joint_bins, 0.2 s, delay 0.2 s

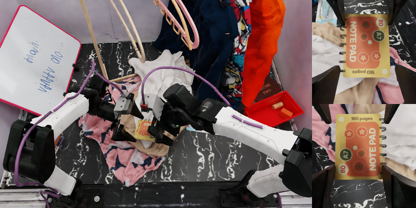R joints 51 81 62 -30 -18 -17, 196 1 156, 16 66 -73, 97 -26 -2, 75. L joints -18 89 57 -48 69 76, 216 79 140, -24 -91 -35, -97 24 5, 90. Camera -173 8 957, 51 0 -86, -2 -100 -1

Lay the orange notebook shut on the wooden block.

128 128 128 128 128 129 174 128 127 128 129 128 127 175
